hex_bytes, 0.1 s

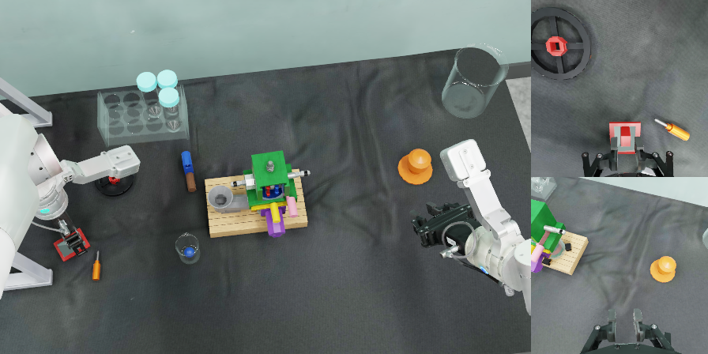R 240 910 385, -33 71 63, 89 0 46, 21. L -327 1048 404, -1 100 0, 56 1 -83, 20. Camera 1083, 0 90 44, 100 0 0

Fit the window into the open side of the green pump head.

800800800800800800B468037FE82A800800800B2B
